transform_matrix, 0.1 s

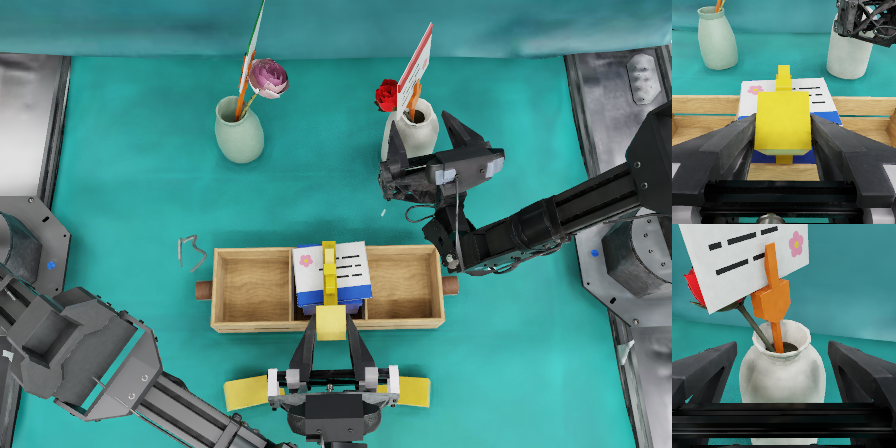R 170 -135 134, 97 20 -11, 20 -98 -1, 69. L -107 -7 129, 99 1 -16, 1 -100 1, 36. Camera -222 0 827, 33 -2 -94, -1 -100 2
right matrix: 0.106 0.197 0.975 0.170 0.010 -0.980 0.197 -0.135 0.994 -0.011 -0.106 0.134; gripper: 0.069
left matrix: 0.157 0.009 0.988 -0.107 0.010 -1.000 0.007 -0.007 0.987 0.009 -0.157 0.129; gripper: 0.036

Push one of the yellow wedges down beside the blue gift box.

right matrix: 0.105 0.202 0.974 0.184 0.014 -0.979 0.202 -0.131 0.994 -0.008 -0.106 0.131; gripper: 0.070
left matrix: 0.145 0.013 0.989 -0.100 -0.016 -1.000 0.015 -0.006 0.989 -0.018 -0.144 0.103; gripper: 0.024
